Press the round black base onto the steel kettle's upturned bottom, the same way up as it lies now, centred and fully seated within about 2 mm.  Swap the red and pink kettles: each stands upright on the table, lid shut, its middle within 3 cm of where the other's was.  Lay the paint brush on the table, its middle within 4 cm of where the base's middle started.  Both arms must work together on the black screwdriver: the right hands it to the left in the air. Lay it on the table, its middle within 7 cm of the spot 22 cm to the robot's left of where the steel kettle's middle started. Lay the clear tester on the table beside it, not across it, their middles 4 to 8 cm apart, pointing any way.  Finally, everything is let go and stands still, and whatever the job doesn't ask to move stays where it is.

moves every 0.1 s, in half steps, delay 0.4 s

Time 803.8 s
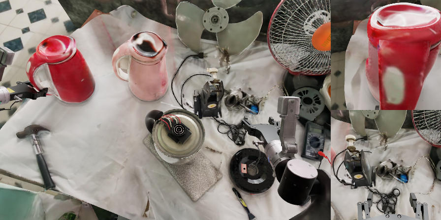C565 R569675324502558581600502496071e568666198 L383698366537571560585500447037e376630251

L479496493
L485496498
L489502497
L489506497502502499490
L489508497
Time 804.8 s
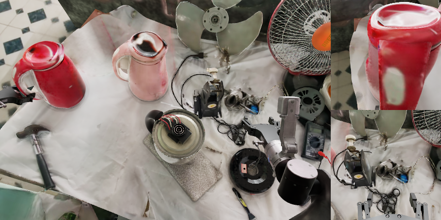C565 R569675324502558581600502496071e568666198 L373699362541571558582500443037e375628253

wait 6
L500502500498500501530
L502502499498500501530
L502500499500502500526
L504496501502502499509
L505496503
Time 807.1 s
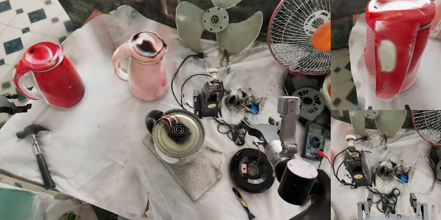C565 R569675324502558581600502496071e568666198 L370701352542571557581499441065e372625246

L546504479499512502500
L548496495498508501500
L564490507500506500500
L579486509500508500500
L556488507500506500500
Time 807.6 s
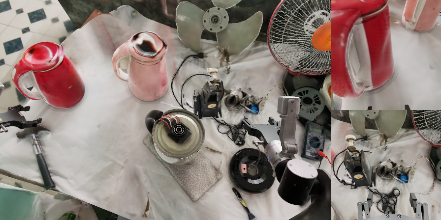C565 R569675324502558581600502496071e568666198 L381704341546573550574500432065e368617240

L555486512500506500500
L566486515500506500500
L580482517502508499500
L557488511
L557486517501506498500
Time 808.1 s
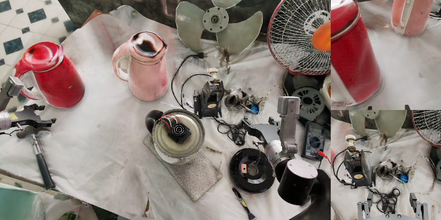C565 R569675324502558581600502496071e568666198 L395703341548574547571500429065e367616240

L565486523500508500500
L579478530501508498500
L558480521501506498500
L553482527502508499500
L560482535500510500500
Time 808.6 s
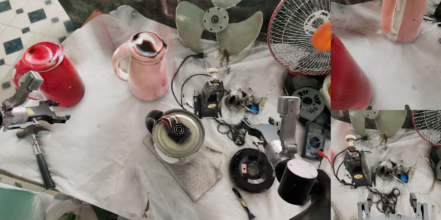C565 R569675324502558581600502496071e568666198 L408701344548575544568500427065e369620242

L571476545501510498500
L549480534503506497500
L546480537502508499500
L548484545500512500500
L559474556501512498500
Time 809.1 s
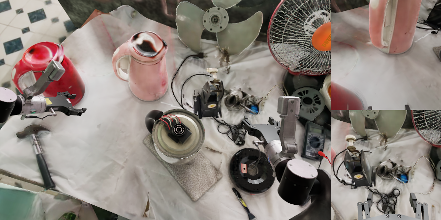C565 R569675324502558581600502496071e568666198 L423698351550576540563500422065e374628249

L539480541502508499500
L537478544502508499500
L537482550500510500500
L542478553501510498500
L533480545502510499500
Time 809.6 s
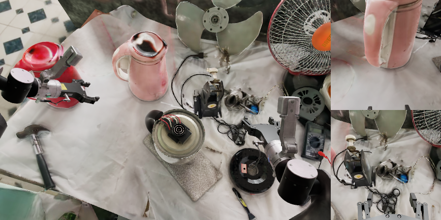C565 R569675324502558581600502496071e568666198 L434695361553576536557500418065e382634260

L520486528502506499500
L517486522502504499500
L516490520500506500500
L520488521
L516488518
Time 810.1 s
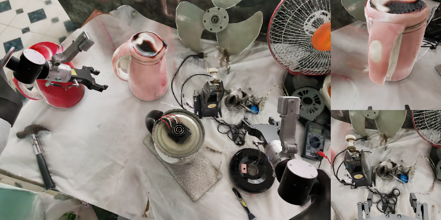C565 R569675324502558581600502496071e568666198 L441693371555577532551499414065e391634272

L513490515502504499500
L512492513
L512492513502504499500
L512492513
L509492510
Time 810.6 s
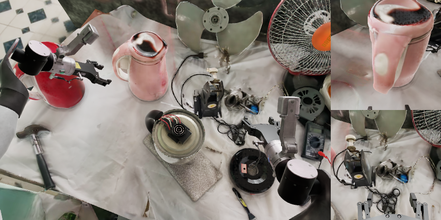C565 R569675324502558581600502496071e568666198 L444691376556577530548499412065e395633277

L507492504
L504494501
L504496501
L504496501
L504496501
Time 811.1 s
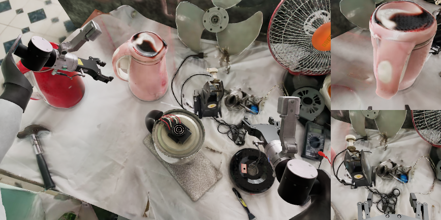C565 R569675324502558581600502496071e568666198 L446691378556577530547500412065e398632280

L504494501
L504494501
L502496499
L502496499
L502496499
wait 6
L509514510
L520528519500498500500
L528534517
L525528514
L518522512498498501500
L515516508
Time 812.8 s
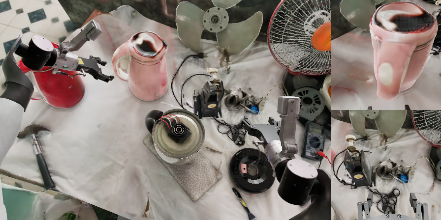C565 R569675324502558581600502496071e568666198 L447692380557577530547500412065e399632281

L512514505
L512514505
L512512505
L512512505
L510512506
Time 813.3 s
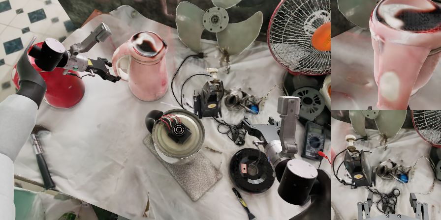C565 R569675324502558581600502496071e568666198 L451697382556577530548500412065e406633284

L509512504
L507506502500500500460
L504504501500500500460
L502502501500500500460
L504502499500500500464
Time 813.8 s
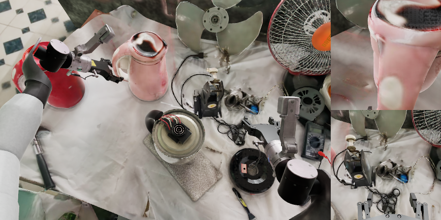C565 R569675324502558581600502496071e568666198 L453700384556577530548500412065e408634286

L504502499500500500465
L504502499500500500465
hold
hold
hold
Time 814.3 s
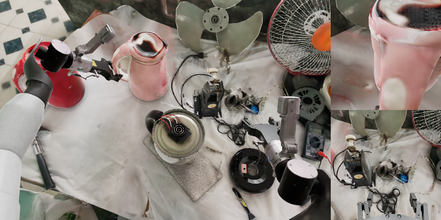C565 R569675324502558581600502496071e568666198 L453700384556577530548500412036e409634286

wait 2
L496490499500496500490
L489480499500494500490
L484484500499484498490
L480488503501474498490
L476494503502468499490
L473494501502464499490
L473494501502462499490
L475496499502462499490
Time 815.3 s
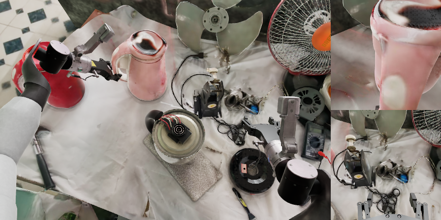C565 R569675324502558581600502496071e568666198 L452699383553577534555499417036e406636283

L475494501502462499490
L479494500499462498490
L482494501501462498490
L480494502501462498490
L480494502501462498490
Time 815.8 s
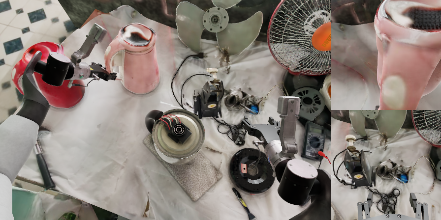C565 R569675324502558581600502496071e568666198 L445699384538577551580500440035e402644273

L482494501501462498490
L482494501501462498490
L482494501501462498490
L482494501503460497490
L480494502503460497490
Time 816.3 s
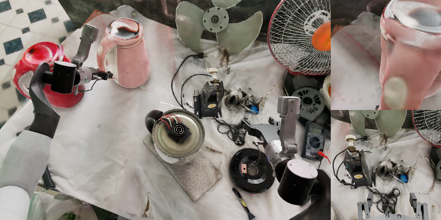C565 R569675324502558581600502496071e568666198 L439699383517578561596501472035e410654267

L480494502501462498490e563510501
L482494503501464498490e552502506
L489492505502478499490
L489494505502482499490
L483494505502476499490
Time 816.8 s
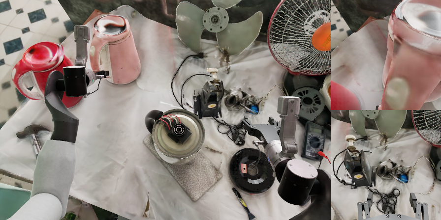C565 R569675324502558581600502496071e568666198 L433699383495577563600500507034e428661264

L488496503500482500490
L497502503500492500471e493498504
L497508503500494500471e482498503
L494510502500496500472
L498510499
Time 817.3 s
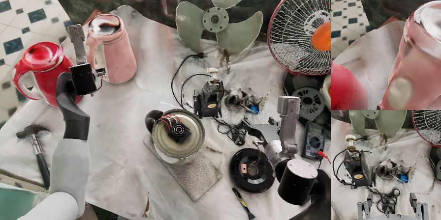C565 R569675324502558581600502496071e568666198 L430699383482577561596500528030e437661265

L497510497
L499508496
L499508496
L499508496
L499508496
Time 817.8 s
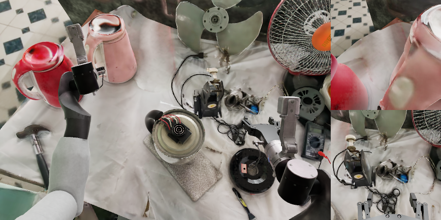C565 R569675324502558581600502496071e568666198 L429699384480576561595499532028e436661265

L499508496
L499508496
L499508496
L499508498
L499508498
L499508496
L499508496
L499508496498500501523
L499508496498500501523
L499506498498500501520
L499492504502500501506
L499492504
L499490504
L499492504
L500492506502510499500
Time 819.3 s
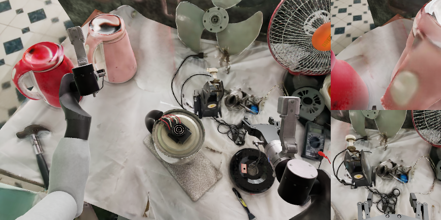C565 R569675324502558581600502496071e568666198 L429701382480577560595500532049e435661265

L500492508504520499500
L494490510507528502500
L496492507507534502500
L493494506505536503500
L494494508505536503500e404472498
L494494510507536502500e407464501
L494496508507536504500
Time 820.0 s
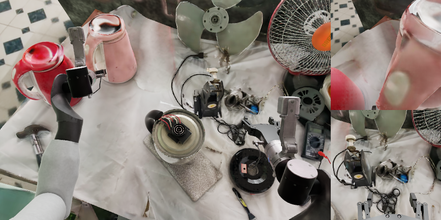C565 R569675324502558581600502496071e568666198 L430701384491576564599498516049e427661264

L496496507507536504500
L496496507507536502500
L496492509505530503500
L496492509505526503500
L498490509504514501460
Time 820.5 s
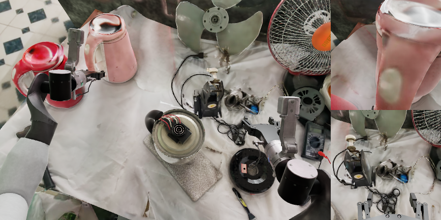C565 R569675324502558581600502496071e568666198 L431701385513573567599498483050e406654263

L495492505502502501460
L503492503502502501461
L504490505502502499465
L504490505502502499465
L505492505502500499465
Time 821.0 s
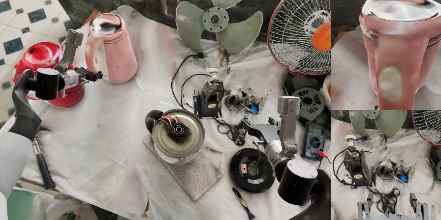C565 R569675324502558581600502496071e568666198 L430702385526571565593499463037e398647265

L505492505
L505492503
L505490503
L504490505
L504492505
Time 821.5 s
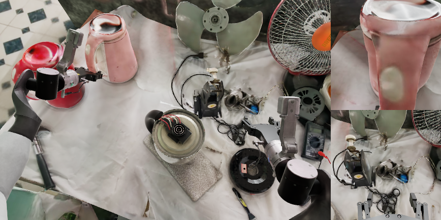C565 R569675324502558581600502496071e568666198 L430702386526571565593499463036e397647265

L505492505
L505492505
L504492505
L504492505
L505492505
L505492505
L505492505
L505492505
L505480503
L505468503502498499490
L503472503502488499490
L499480504504478499490
L502488499504474499490
L505490496502472499490
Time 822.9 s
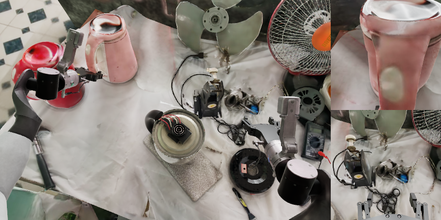C565 R569675324502558581600502496071e568666198 L430701385526572565593499464036e398648265

L505492496502470499490
L504492499503470497490
L504492499503470497490
L501490498501470498490
L501490498501472498490e549518499
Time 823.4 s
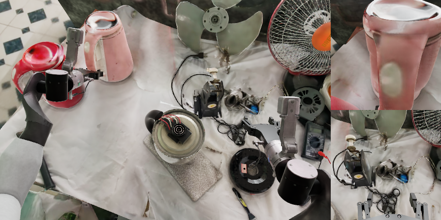C565 R569675324502558581600502496071e568666198 L430699384510572569599501485036e405654262

L501492498502472499490e548514501
L500490500502474501490
L502488501504476499490
L501494504504486499490
L498500507504494499490
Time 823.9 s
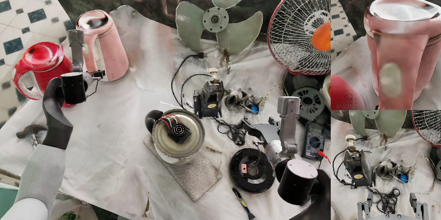C565 R569675324502558581600502496071e568666198 L430699383492572569599500512036e419661260

L495506505
L497504503
hold
L499496502
L499496502
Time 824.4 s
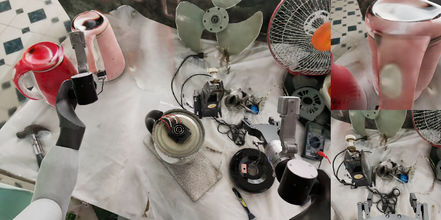C565 R569675324502558581600502496071e568666198 L430700382483571568597500525036e427663260

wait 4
L501498502500498500531
L501498502500498500531
L501498502500500500527
L500500500500500500510
hold
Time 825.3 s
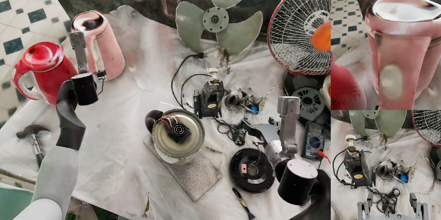C565 R569675324502558581600502496071e568666198 L430700382482571568597500525037e427663260

hold
hold
hold
L506480478
L510456456
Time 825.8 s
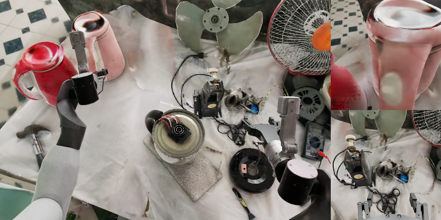C565 R569675324502558581600502496071e568666198 L430700383482571568597500526065e427663260

L502468439501508498500
L485488433504514499500
L470500431502514501500
L466512437502518501500e409492428
L457526442505520503500e392478426
L448534442504520505500
L467528455501516504500
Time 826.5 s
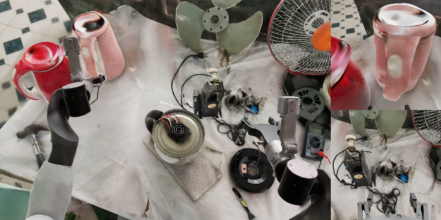C565 R569675324502558581600502496071e568666198 L429693371487570571598499520065e422666249

L460524461501516504500
L453524457502520501500
L440530448501520504500
L456524462501514504500
L453522467499516502500
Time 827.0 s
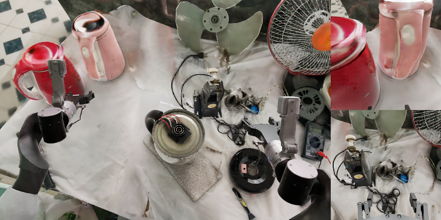C565 R569675324502558581600502496071e568666198 L421698359499566575600498503065e401661233

L443522468501522502500
L426526465499522504500
L449524473497514503500
L445518480499516502500
L437514482498524501500
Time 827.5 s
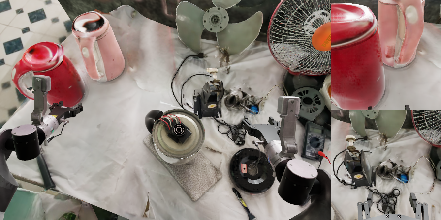C565 R569675324502558581600502496071e568666198 L411702350512564576599498485065e387650223

L418516481497524505500
L445510490499512504500
L446504499497514503500
L438498503496524501500
L420494510497524505500
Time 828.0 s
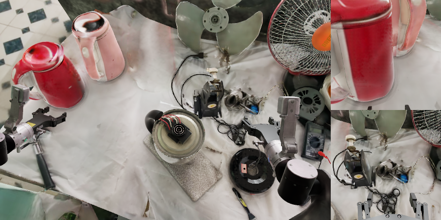C565 R569675324502558581600502496071e568666198 L397706345527564572594499466065e377638222

L426488519495522505500
L433480527495520505500
L440476529497516505500
L451480526499512502500
L472486518499506502500
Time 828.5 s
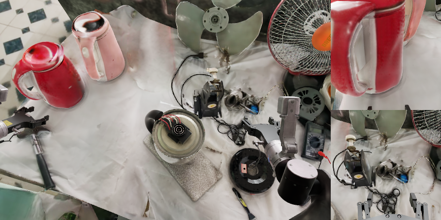C565 R569675324502558581600502496071e568666198 L382707344539566564586499448065e373631231

L478488519500506500500
L479490512498508501500
L480488516500504500500
L485490514500504500500
L488494510500504500500
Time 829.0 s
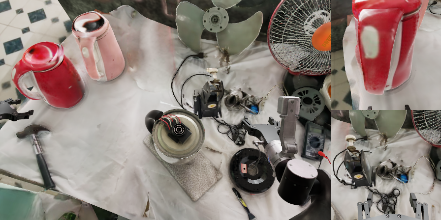C565 R569675324502558581600502496071e568666198 L371703349545569556578500438065e373629244

L491494511500504500500
L490494509498504501500
L491492511500504500500
L492494508
L497498505
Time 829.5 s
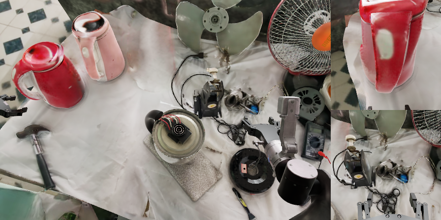C565 R569675324502558581600502496071e568666198 L366701351547571553575500434065e376630252

hold
hold
hold
hold
hold
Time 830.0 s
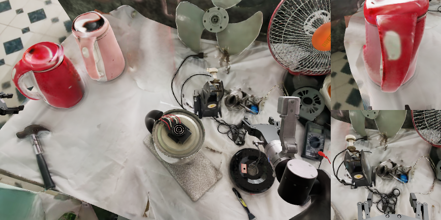C565 R569675324502558581600502496071e568666198 L364700352548571552573500432065e378629257

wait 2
L513488511498498501500
L527474522498494499500
L530478527500494500500
L523494523
L522500519500498500500
L514498515
L511504511
L507508510
